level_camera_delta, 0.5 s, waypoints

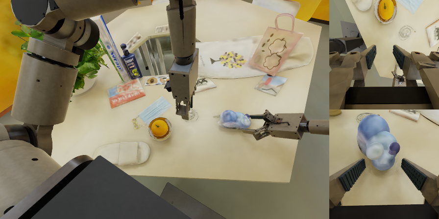R 261 595 298, -58 67 47, 63 0 78, 73. L 8 362 241, 0 100 0, 35 0 94, 36. Base. Head 32 58. Camera 624, -14 81 57, 99 17 0

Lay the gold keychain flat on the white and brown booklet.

R511466488499499500503 L500500500500500500499 B500500500 E500500
